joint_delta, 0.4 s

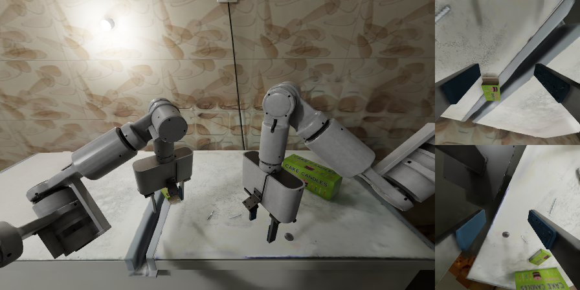R joints -1 96 40 -64 68 125 -54, 392 -111 103, 0 0 -100, 89 46 0, 65. L joints -164 -106 145 -64 -45 118 81, 511 162 76, 13 10 -99, -60 80 0, 83. Torso joints 87. Base. Camera 50 1 504, 90 0 -44, 0 -100 -1

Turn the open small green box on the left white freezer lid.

R500500500500500500500499 L500500500500500500500498 B520496501
